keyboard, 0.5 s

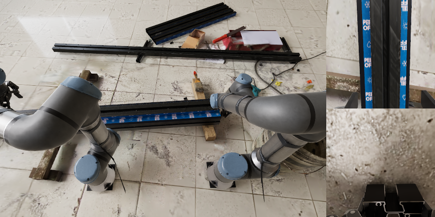R 345 1002 574, -23 97 -10, 39 0 -92, 71. L -736 722 467, 0 100 0, -8 0 100, 88. Camera 1021, -1 85 52, 100 2 0

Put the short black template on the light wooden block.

R> d8 r64 w45 i1 q12 l1 x40
